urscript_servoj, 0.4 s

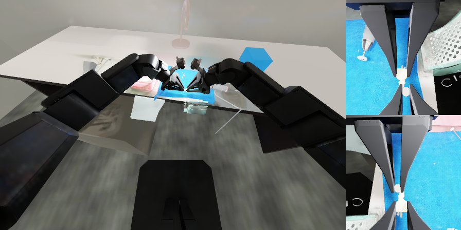R joints -47 33 50 -89 -62 40 56, 562 -53 37, 13 73 -67, 99 -16 1, 13. L joints 56 -22 -58 74 62 -57 -49, 562 -18 39, -10 -77 -63, -99 14 -1, 8. Torso joints 120. Base. Camera 219 25 376, 50 0 -86, 0 -100 0
servoj([-0.8194, 0.5710, 0.8660, -1.5504, -1.0876, 0.6997, 0.9687]) # right
rq_move(222) # right
servoj([0.9724, -0.3891, -1.0111, 1.2856, 1.0906, -0.9960, -0.8482]) # left
rq_move(234) # left
set_torso([0.120])
set_base([0.000, 0.000, 0.0000])

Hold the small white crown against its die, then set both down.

servoj([-0.8059, 0.5696, 0.8697, -1.5301, -1.0606, 0.7126, 0.9414]) # right
rq_move(234) # right
servoj([0.9552, -0.3782, -1.0102, 1.2667, 1.0643, -1.0037, -0.8372]) # left
rq_move(245) # left
set_base([0.000, 0.000, -0.0001])
